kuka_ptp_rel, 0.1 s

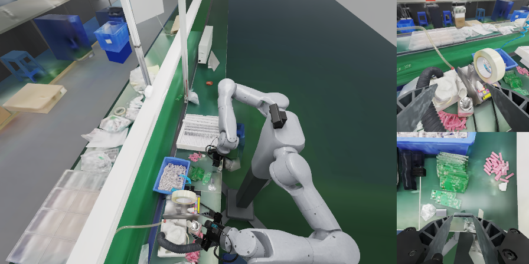R joints 4 -67 -25 -122 161 -15 -69, 302 5 121, 26 3 -97, -1 -100 -3, 31. L joints 153 -35 -160 -118 -57 42 -37, 354 406 289, 74 -30 -60, -36 -93 1, 78. Camera 331 566 1117, 8 -63 -77, -99 -12 0

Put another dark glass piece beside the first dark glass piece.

R: PTP_REL {A1 -2.94, A2 -3.12, A3 -0.58, A4 1.89, A5 -2.14, A6 -2.25, A7 -0.66}
R: GRIP(15.9)
